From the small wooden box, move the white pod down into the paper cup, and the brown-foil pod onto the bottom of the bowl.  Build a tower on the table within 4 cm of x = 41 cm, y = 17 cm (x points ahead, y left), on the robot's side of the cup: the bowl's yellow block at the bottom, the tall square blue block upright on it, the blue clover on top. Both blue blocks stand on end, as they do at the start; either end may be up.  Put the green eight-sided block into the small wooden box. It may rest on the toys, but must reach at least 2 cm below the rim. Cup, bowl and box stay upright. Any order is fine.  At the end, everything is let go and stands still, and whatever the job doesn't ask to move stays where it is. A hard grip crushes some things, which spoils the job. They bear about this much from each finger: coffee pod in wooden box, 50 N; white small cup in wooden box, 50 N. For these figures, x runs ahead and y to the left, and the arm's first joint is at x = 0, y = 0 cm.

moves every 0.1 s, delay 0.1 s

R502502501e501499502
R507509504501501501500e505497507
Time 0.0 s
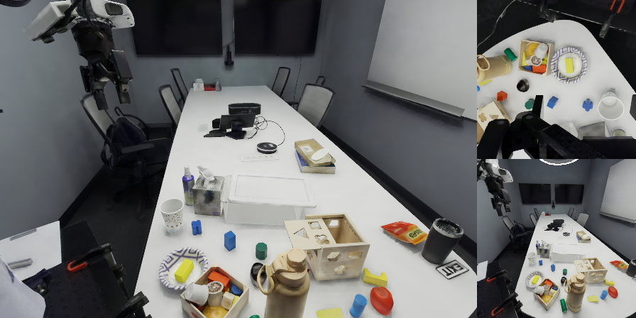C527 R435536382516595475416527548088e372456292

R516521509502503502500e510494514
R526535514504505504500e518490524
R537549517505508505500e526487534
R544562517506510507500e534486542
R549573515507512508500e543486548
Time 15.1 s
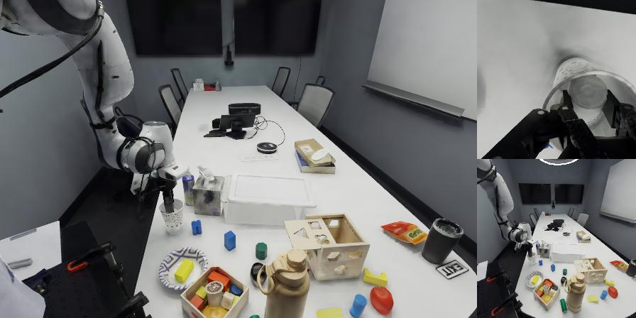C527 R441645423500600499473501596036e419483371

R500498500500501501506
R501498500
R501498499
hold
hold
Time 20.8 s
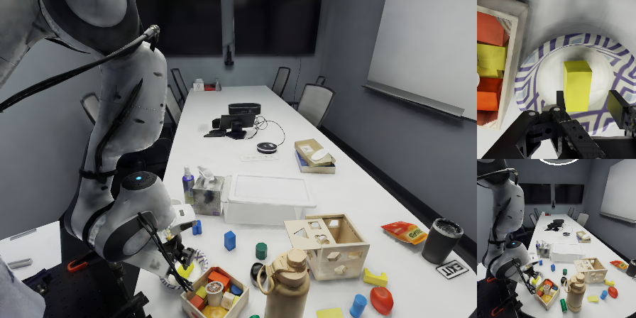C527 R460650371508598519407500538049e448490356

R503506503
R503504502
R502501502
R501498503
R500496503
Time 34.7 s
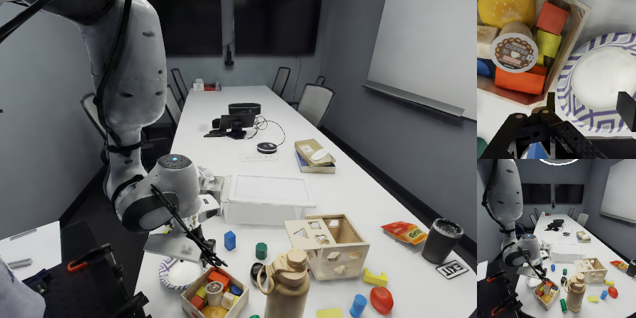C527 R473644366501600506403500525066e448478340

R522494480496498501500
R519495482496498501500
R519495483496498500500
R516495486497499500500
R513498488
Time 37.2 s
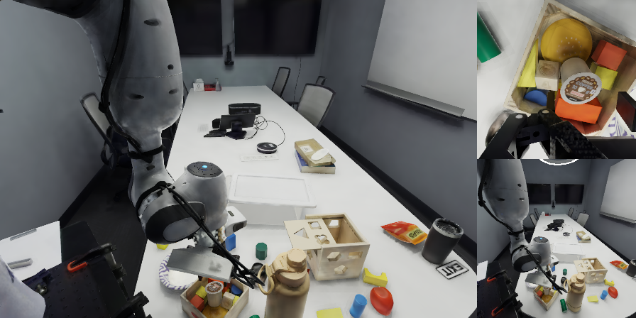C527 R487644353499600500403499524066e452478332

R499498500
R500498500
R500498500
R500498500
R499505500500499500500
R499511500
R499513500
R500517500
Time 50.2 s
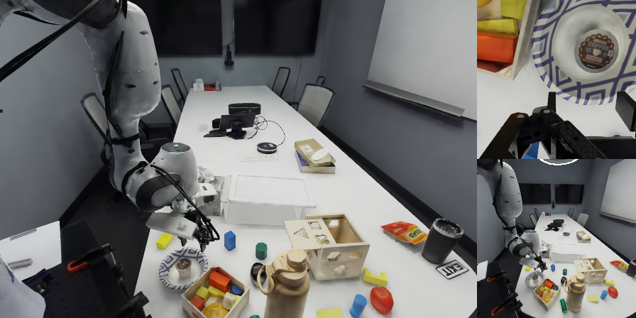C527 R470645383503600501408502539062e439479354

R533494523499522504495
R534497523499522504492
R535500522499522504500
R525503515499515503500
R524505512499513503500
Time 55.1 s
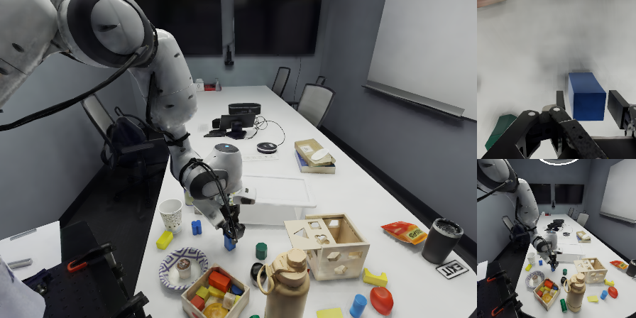C527 R497655400500600500439500580049e447496362

R498499499
R498499499
R498499499
R499499499
R499498499
R499498499
R499498499
R500498499500500500460
R500498500500500500460
R500498500500500500460
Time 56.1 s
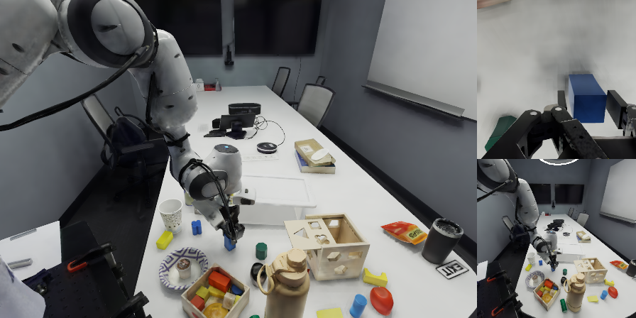C527 R496655400500600500439500579042e447496361

R500498500500500500464
R500498500500500500470
R500498500500500500470
R500498500500500500470
R500498500
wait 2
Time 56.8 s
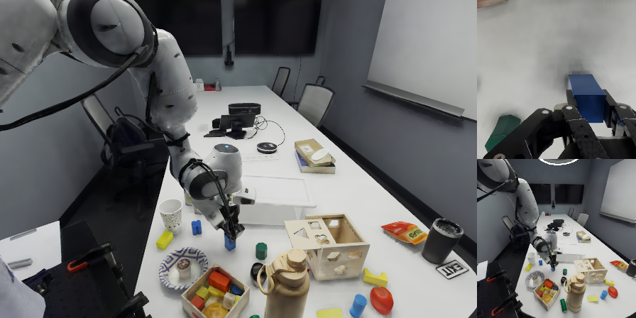C527 R497655400500600500439500579030e447495361

hold
R496490499
R493480499
R483471499499496501490
R474464500499492501490
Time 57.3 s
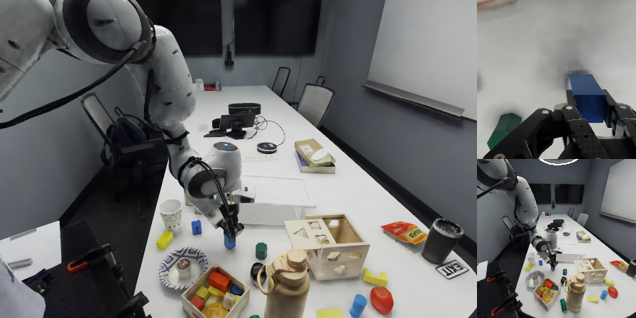C527 R496652400500600501439500579030e446493361

R462466499499489501490
R454470496498487501490
R450478493498485501490
R450483491499485500490
R452488489499485499490
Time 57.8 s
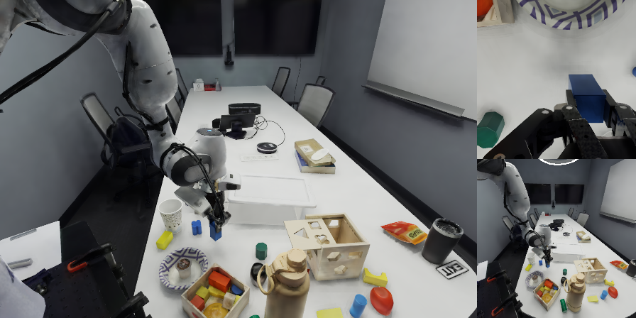C527 R484643401499600500430499571030e439483358

R454491487500485499490
R454494486500484499490
R454495487500484499490
R454496492500485499490
R454497497500485499490
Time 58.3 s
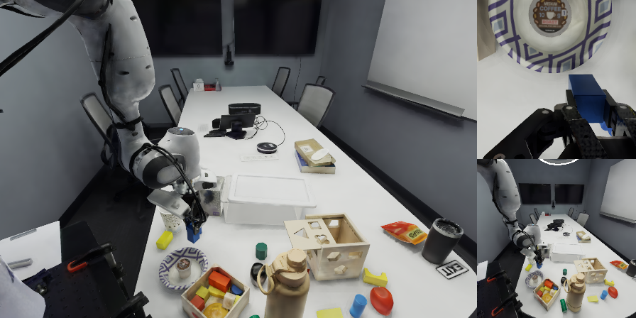C527 R466640396499600500418499557030e433477357

R455496506500485499490
R456496513500485499490
R471496513501489499490
R476497516501490499490
R480498516501491499490
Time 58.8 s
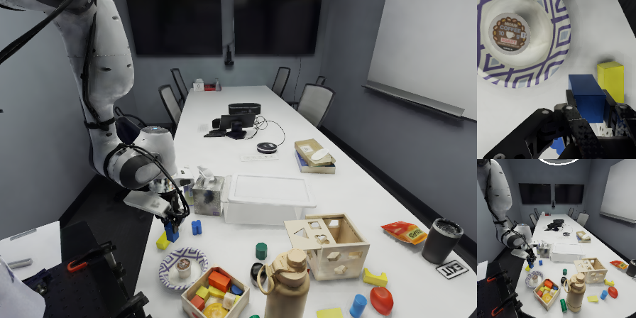C527 R448640397498600499408499540030e426474359

R482498516501491499490
R486499514501493499490
R488501513500494499490
R491503512500496499490
R492504512500496499490
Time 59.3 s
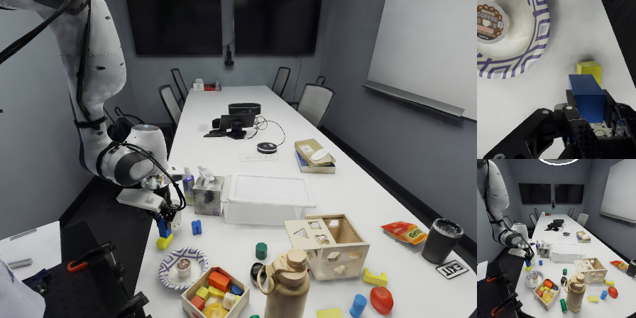C527 R441640401499600499405499532030e422474361

R494506512500497499490
R496507512
R496508512500498499490
R497509512500498499490
R498510512
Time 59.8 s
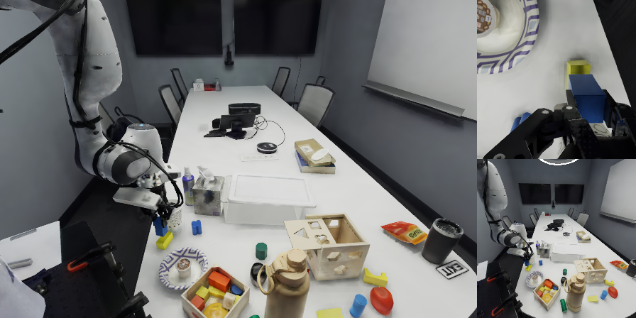C527 R437640402499600499404499529030e420474362

R500510511
R502510510
R503510510
R504510510
R504509509
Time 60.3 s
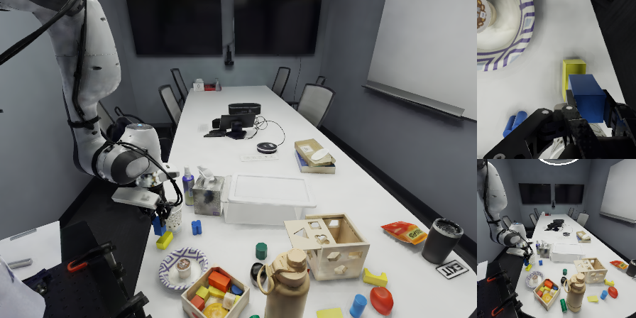C527 R436640404499600499404499527030e420475363

R503507506
R502504503
hold
hold
R500497499
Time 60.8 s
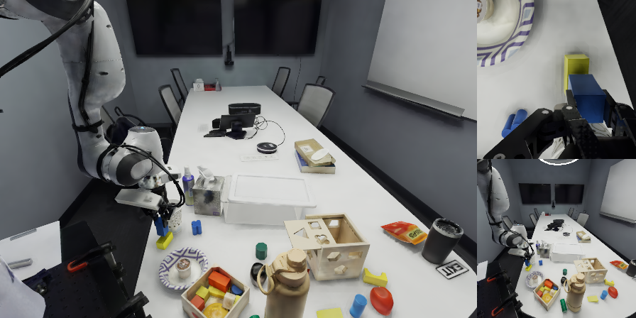C527 R437643405499600499404500527030e420477365

R500497499
R499497499
R499497499
R499497499
R499497499
R499497499
R499497499
R500501498
R501505498
R501508497
R501510497
R501513497
R501516497
R501517497
R501516498
R502513500
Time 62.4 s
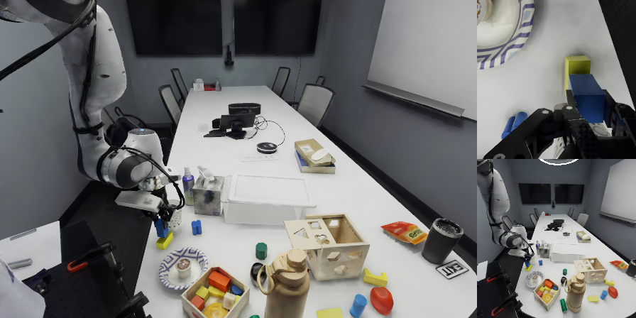C527 R437644405500600499404500528030e421478366

R502511501
R503509502
R503509502
R503509502
R502508502
R502506501
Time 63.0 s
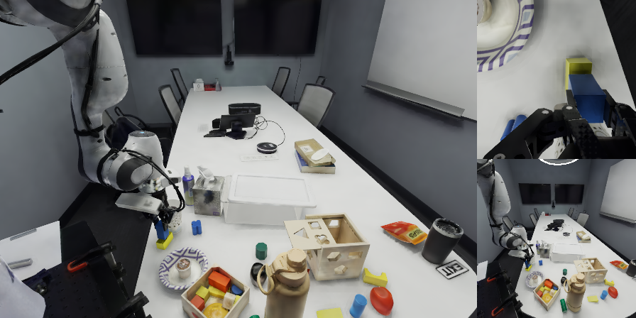C527 R437646405500600499404500528030e421480367

R501504501
hold
hold
hold
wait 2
R500499499500500500518
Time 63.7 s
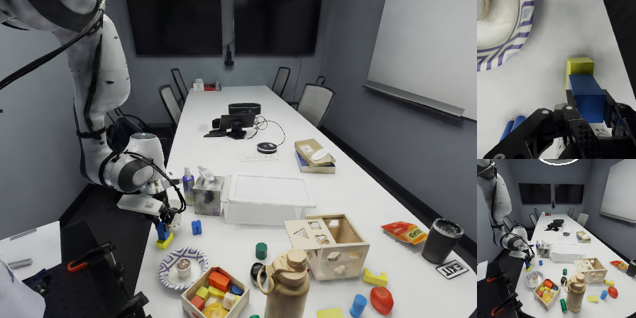C527 R437647405500600499404500528030e422481369

R500499499500500500518
R500499499500500500518
R499499499500500500511
hold
hold
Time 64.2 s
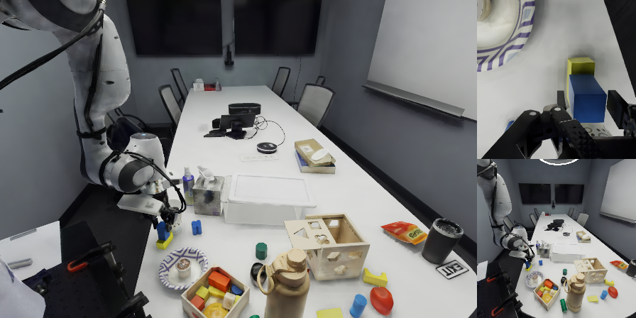C527 R438647405500600499404500528048e422481368

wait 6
R499491499
R499483499
R500472500
R500462499
R505455496500506500500
R510453492499512501500
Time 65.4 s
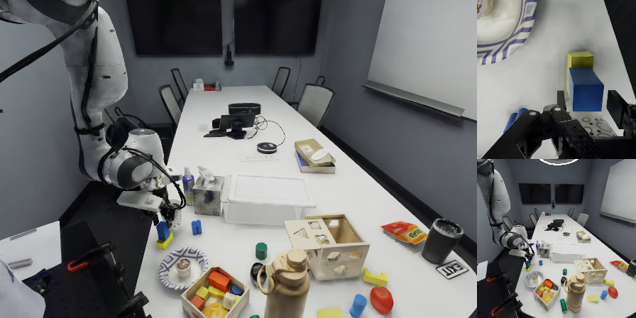C527 R438643406501600501404500528048e421478366

R521460488498519501500
R529469486498524501500
R534482485498527502500
R535492486498528502500
R534502490498528502505
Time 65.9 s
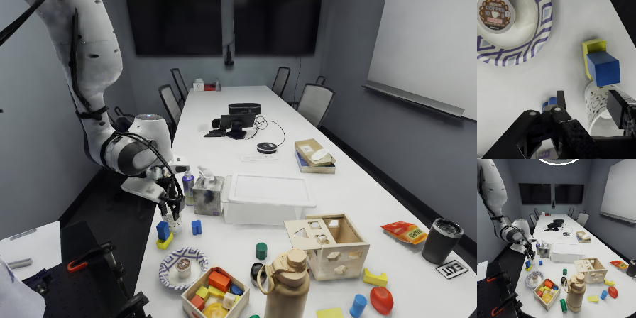C527 R448633404501600502413500548048e420470358

R534509496498528502505
R530516509498528502507
R527523519498528503500
R520526529498528503500
R516527535498528503500
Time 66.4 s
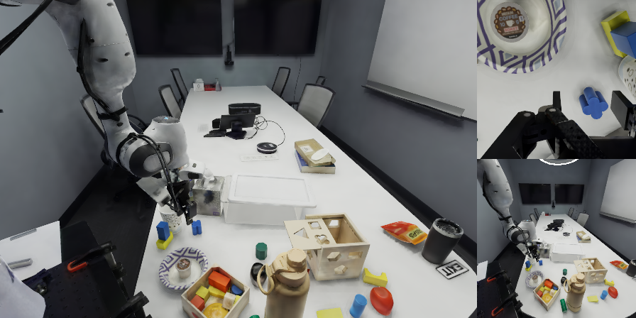C527 R460635403502600502433500574056e424473359

R509521528498521502500
R506521528498519502500
R503519526498518502500
R503518525498518502500
R502514519498513502500
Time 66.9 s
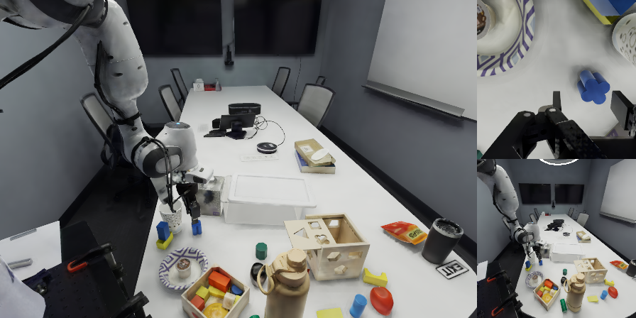C527 R463641412501600502453499588056e426481366

R501514515498511502500
R501514512498510502500
R501514510498509502500
R500514509498508502500
R499513509498508502500
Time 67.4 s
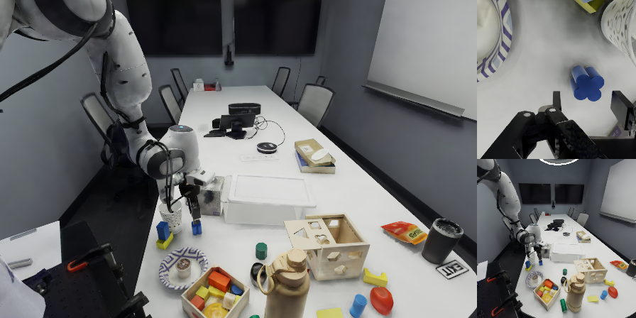C527 R464646416501600502463499593056e426485370

R499512509498508502500
R499512510498507502500
R499510509498506501500
R499508507498505501500
R498505506498504501500
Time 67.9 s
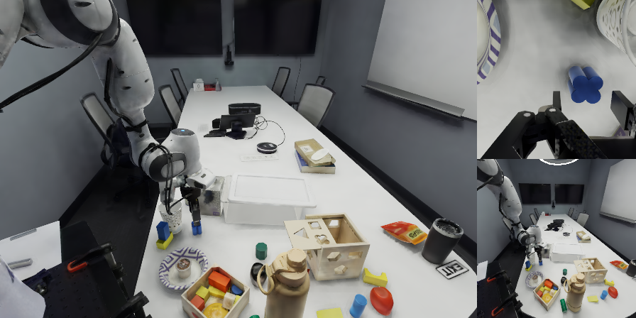C527 R464649418501600501468499595056e426488372

R498503505498503502500
R499502505498503502500
R499502504498503502500
R500502502
R499502501
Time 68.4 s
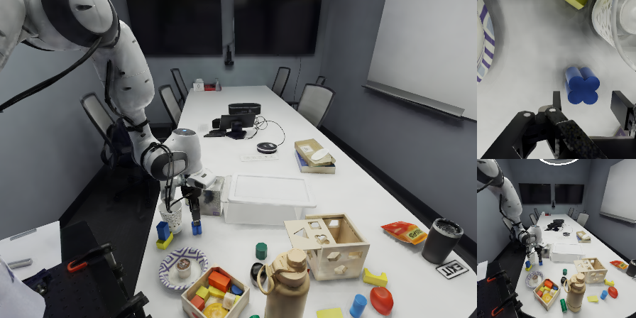C527 R464649419500600500470500596056e425489373

hold
hold
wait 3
R500506500
R500512500
R500514500
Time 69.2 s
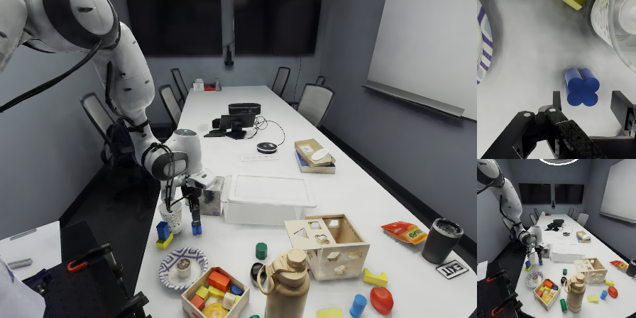C527 R464651419499600499471501596056e425490374

R500516501
R501515502
R501514503
R501511504
R501510504
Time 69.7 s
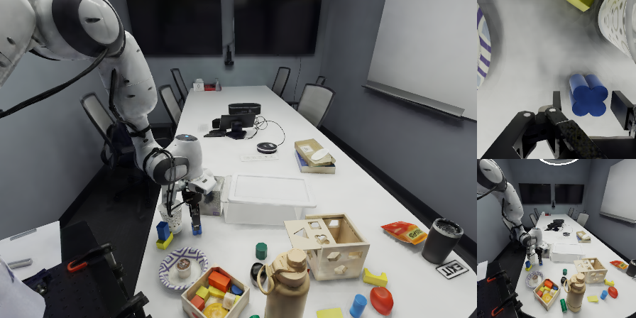C527 R464655418499600497471502596056e426494376

R501510505503500499500
R501510505503500499500
R501508505503500499500
R501506505503500499500
R502503505503500499500
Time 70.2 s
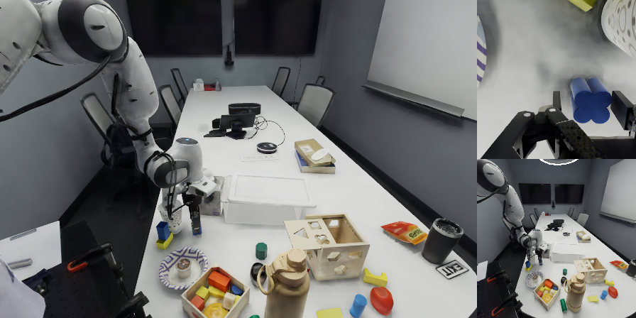C527 R463658418498600497471503596056e426496377

R502502505504500499500
R501501505504500499500
R501501503
hold
hold
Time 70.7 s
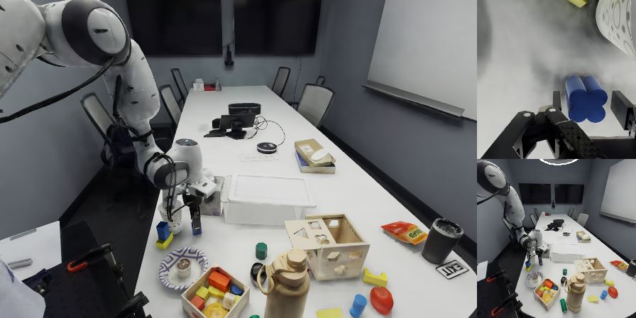C527 R464659420499600499472500596056e427497377

hold
R499499498
R498499498
R498499498
R499499498
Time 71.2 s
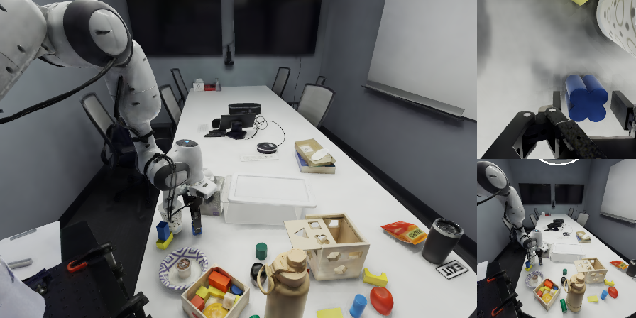C527 R464659420499600500471500596056e428497376

hold
hold
hold
hold
R500498500500500500460
R500498500500500500460
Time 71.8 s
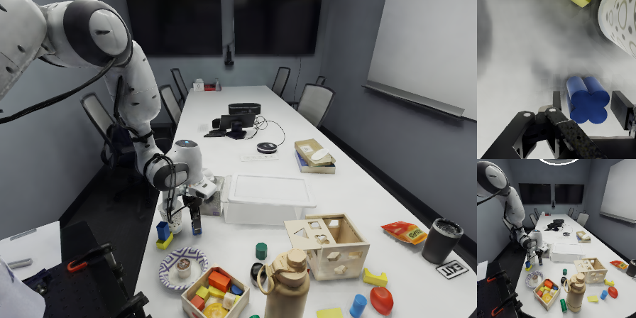C527 R464659419499600500471500596056e428497376

R500498500500500500460
R500498500500500500460
R500498500499500500464
R500498500499500500464
R500498500499500500464
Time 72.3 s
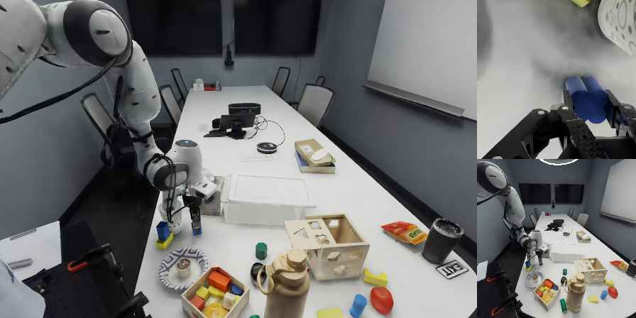C527 R464659419499600500471500596036e428497376

hold
hold
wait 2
R498490498
R498481498
R498468497500495500490
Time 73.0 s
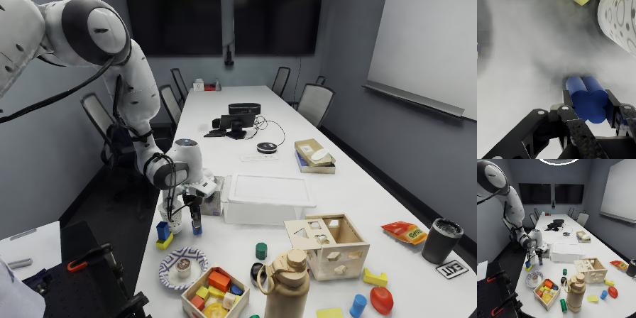C527 R464658419500600500471500596036e427496376

R498459495500489500490
R496454489500482501490
R495453483499477501490
R493457474499475501490
R492461467499474501490
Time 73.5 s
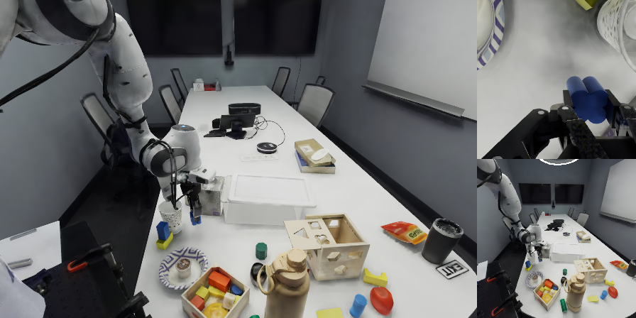C527 R464645418500600500455500589036e425485370

R489469460499473501490
R486474457500473501490
R479477462501473501490
R474478469502473500490
R468479482503473500490
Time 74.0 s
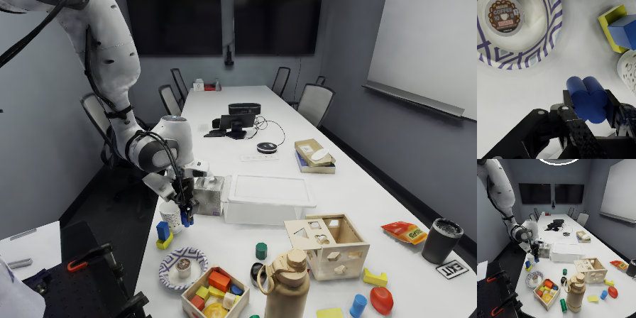C527 R460636406499600497431501572036e423474361

R463480493503473499490
R473485501503480499490
R475488507503482499490
R478492510503483499490
R479494512503483499490
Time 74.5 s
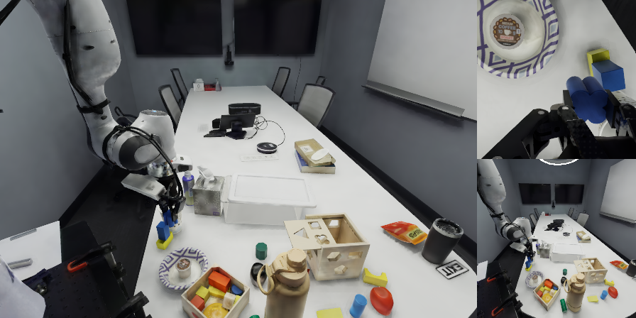C527 R447630400498600497412500548036e419467354

R484496511503487499490
R488499511503489498490
R491501511503491498490
R493503511503492498490
R494504510503493499490
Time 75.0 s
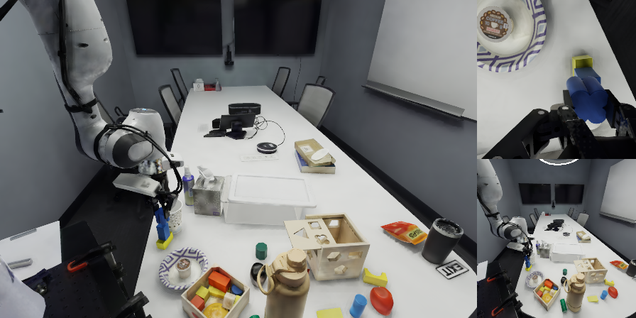C527 R441629402499600497407500536036e417467354

R495505510503494499490
R495507511503494499490
R495508511504494499490
R496508511504495499490
R498508510503496499490
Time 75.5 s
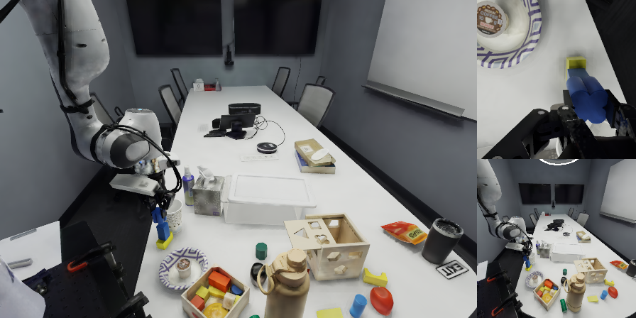C527 R438630403499600497405500530036e416467355

R500507510503497499490
R501507510503497499490
R502506510503498499490
R502506510503498499490
R501506508
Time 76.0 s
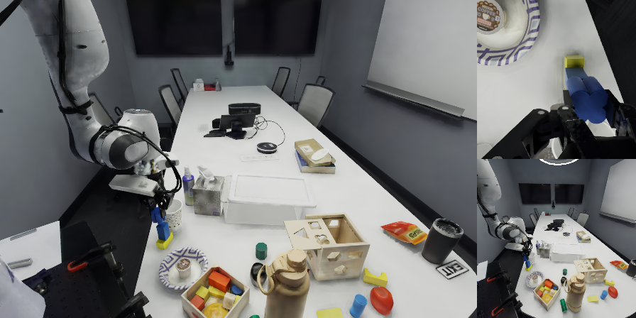C527 R437630403499600498404500528036e416467355

R501505506
R502503505
R503502504
R503500503
R502499501
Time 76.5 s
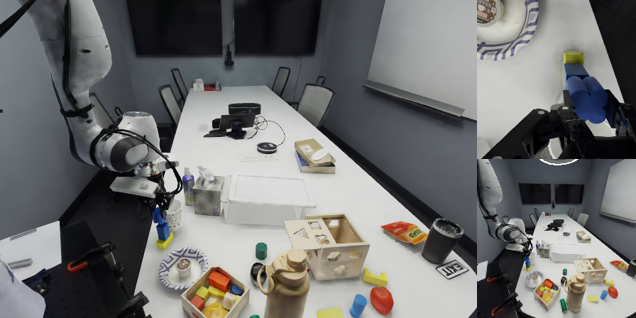C527 R437632405500600500404500527036e416468357

hold
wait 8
R500504498
R500507498
R500510498
R500512499
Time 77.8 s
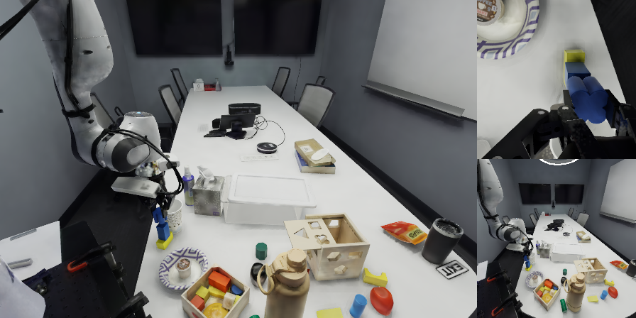C527 R437632405500600500404500527036e417469357

R501513501
R502514503
R503514504
R503511504
R503509505
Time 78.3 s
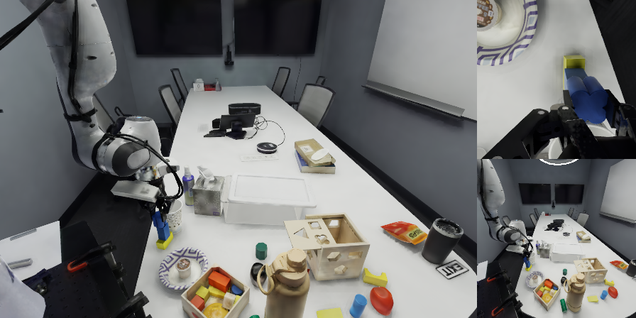C527 R437635404499600499404499527036e418471359

R503506505
R503504505
R503503504
R503503504
R502503503
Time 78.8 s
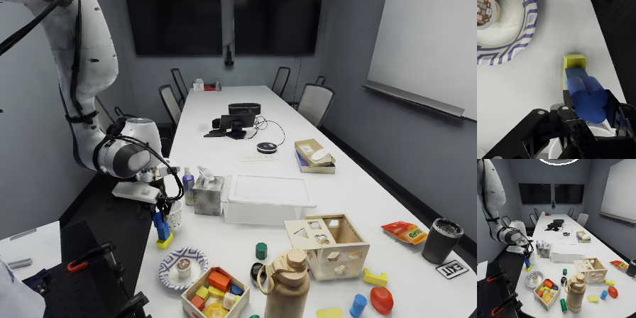C527 R437636404499600499404500527036e418472360

R502503502
R501502501
hold
hold
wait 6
R501501499500499500518
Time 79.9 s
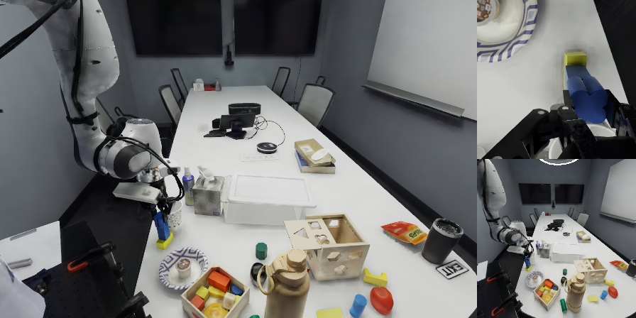C527 R437637405500600500404500527036e419472361

R501501499500499500518
R500501499500500500518
R500500500500500500511
R499498501
R499496502
